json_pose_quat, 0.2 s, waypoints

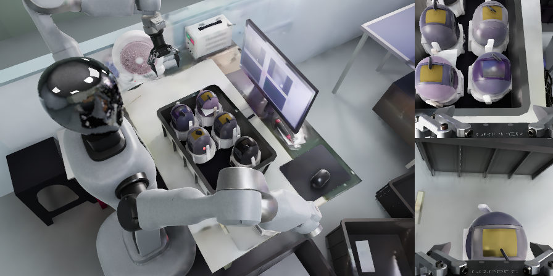R 425 -346 219, 10 36 -93, 99 6 13, 101. L 334 342 408, 2 -37 -93, -100 -5 0, 101. Camera 32 -534 1346, 26 45 -85, 87 -49 0
{"right": {"position": [0.425, -0.346, 0.219], "rotation": [0.086, -0.665, -0.723, -0.169], "gripper": 0.101}, "left": {"position": [0.334, 0.342, 0.408], "rotation": [0.130, 0.710, -0.678, 0.140], "gripper": 0.101}}

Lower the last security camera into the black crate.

{"right": {"position": [0.435, -0.345, 0.218], "rotation": [0.109, -0.666, -0.722, -0.151], "gripper": 0.102}, "left": {"gripper": 0.102}}
